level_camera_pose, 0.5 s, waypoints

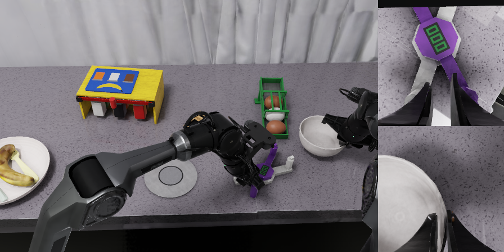R 405 658 634, 11 90 43, 84 15 -52, 9. L 142 682 535, 37 90 22, 55 -2 -84, 22. Camera 726, 0 69 72, 100 0 0
R601664408511590543584515448009 L536670384537590522555498416022

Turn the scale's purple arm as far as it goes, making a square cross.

R601665408511590543584515448000 L537671385535591521555498416058
